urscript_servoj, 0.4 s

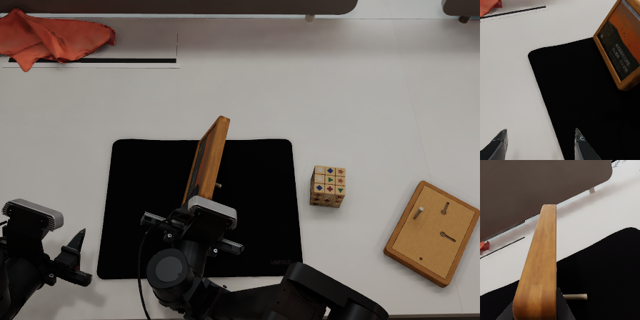R joints 59 125 61 55 69 32, 376 12 93, 98 -17 -8, -19 -90 -38, 21. L joints -12 48 24 -3 6 5, 297 221 134, 83 -30 -48, -34 -94 0, 51. Camera 3 -23 857, 50 -4 -87, -2 -100 3
servoj([1.0268, 2.1866, 1.0571, 0.9647, 1.2077, 0.5537]) # right
rq_move(194) # right
servoj([-0.2178, 0.8321, 0.4153, -0.0528, 0.1096, 0.0863]) # left
rq_move(107) # left

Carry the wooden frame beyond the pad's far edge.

servoj([1.0273, 2.1272, 1.0590, 0.9080, 1.2029, 0.5495]) # right
rq_move(255) # right
rq_move(109) # left
